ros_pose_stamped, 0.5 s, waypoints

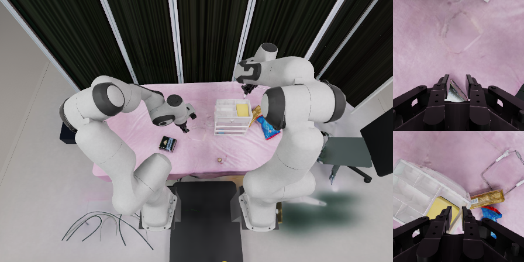R 566 -235 331, 5 8 -100, 51 -86 -4, 17. L 405 142 185, 8 -4 -100, -82 -57 -4, 26. Camera -193 35 1323, 45 2 -89, 1 -100 -2
right_pose: {position: {x: 0.5659, y: -0.2347, z: 0.3312}, orientation: {x: -0.963, y: -0.264, z: -0.034, w: 0.031}}
right_gripper: {position: 0.0167}
left_pose: {position: {x: 0.4050, y: 0.1417, z: 0.1854}, orientation: {x: -0.884, y: 0.465, z: -0.044, w: 0.001}}
left_gripper: {position: 0.0261}

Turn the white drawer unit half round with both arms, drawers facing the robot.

right_pose: {position: {x: 0.5720, y: -0.2317, z: 0.3103}, orientation: {x: -0.880, y: -0.470, z: -0.048, w: 0.049}}
right_gripper: {position: 0.0173}
left_pose: {position: {x: 0.4225, y: 0.0539, z: 0.2820}, orientation: {x: -0.951, y: 0.289, z: -0.109, w: 0.001}}
left_gripper: {position: 0.0262}
